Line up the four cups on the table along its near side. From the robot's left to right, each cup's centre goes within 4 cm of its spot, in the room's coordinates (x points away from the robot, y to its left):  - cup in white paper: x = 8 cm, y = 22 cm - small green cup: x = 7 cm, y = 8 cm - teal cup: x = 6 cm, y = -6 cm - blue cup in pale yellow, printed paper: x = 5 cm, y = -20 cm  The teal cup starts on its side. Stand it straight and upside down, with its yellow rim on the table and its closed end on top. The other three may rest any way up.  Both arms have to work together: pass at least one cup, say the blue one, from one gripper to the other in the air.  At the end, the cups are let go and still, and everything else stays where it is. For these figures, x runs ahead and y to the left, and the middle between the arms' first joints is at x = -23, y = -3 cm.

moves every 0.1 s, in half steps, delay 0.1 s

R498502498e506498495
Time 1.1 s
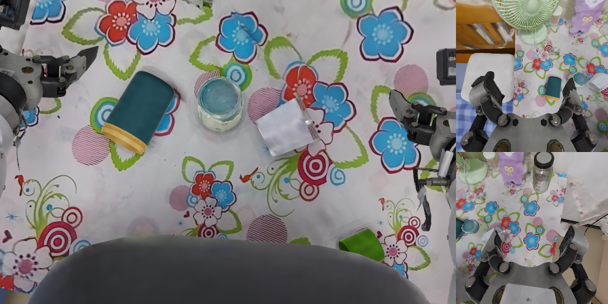C578 R562705310495560580600501505121e563700188 L440699326521556580597501474121e419696204

R493506491500496498500e525494485
R486516481499490494500e551486470
R480526468499484492500e574474458
R473538453497480492500e593460447
R467552437493476491500e605446446
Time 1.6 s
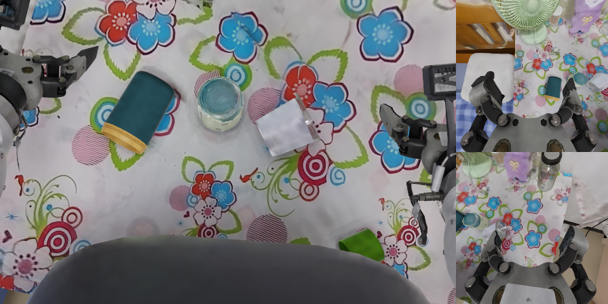C578 R558709305490559580599498514121e575694182 L440699326521556580597501474121e419696204

R461564422487474491500e611430451
R459572406481474494500e612416461
R462576394479474494500e608406472
R469576385477476494500e599400485
R475574380473478495500e586400498
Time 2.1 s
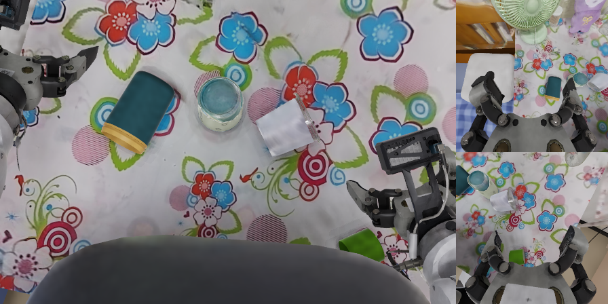C578 R548725283476570567594499534121e599676174 L440699326521556580597501474121e419696204

R483564385475482495500e571408508
R493552398479486496500e556420514
R497540418481490496500e540438516
R500524450488494497500e521464512
R498508480e509484505
